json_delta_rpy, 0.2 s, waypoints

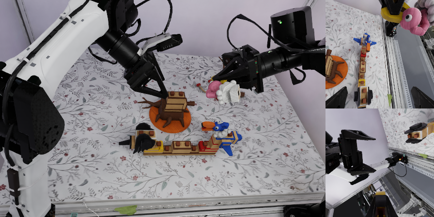R 244 -17 351, -11 91 -41, -34 -42 -84, 12. L 261 112 311, -30 -76 -57, -92 7 39, 94. Camera -122 206 699, 62 -18 -77, -10 -98 15

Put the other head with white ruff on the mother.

{"right": {"position": {"x": 5.9, "y": 1.8, "z": -4.1}, "rotation": {"roll": 4.8, "pitch": -15.5, "yaw": -0.2}, "grip": 0.00}, "left": {"position": {"x": -4.6, "y": -3.0, "z": 4.5}, "rotation": {"roll": -1.5, "pitch": 0.1, "yaw": -0.6}}}
